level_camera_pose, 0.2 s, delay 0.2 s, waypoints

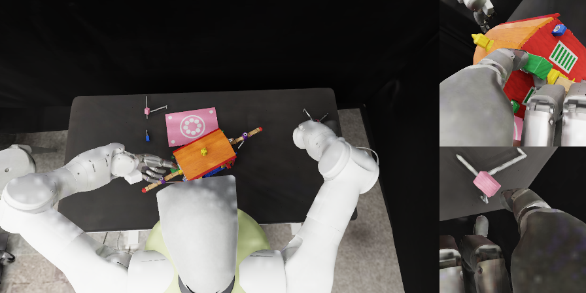R 431 1132 504, -1 85 52, -98 -11 16, 28, tips -41 -74 199, -38 -108 198, -20 -74 103, 1 -77 96, 20 -84 87. L -146 1071 293, 96 9 -25, -7 99 7, 14, tips -42 82 195, -40 104 196, -20 74 102, 0 76 96, 18 82 86. Camera 1217, 1 94 33, 100 -1 0
R608783376499585552402489516028t500500500i500500500m500500500r500500500l500500500 L463768323596509475493599507014t500500500i500500500m500500500r500500500l500500500

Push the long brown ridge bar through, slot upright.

R608783377499585552402489516029i500501500 L464768323596508475494600507028
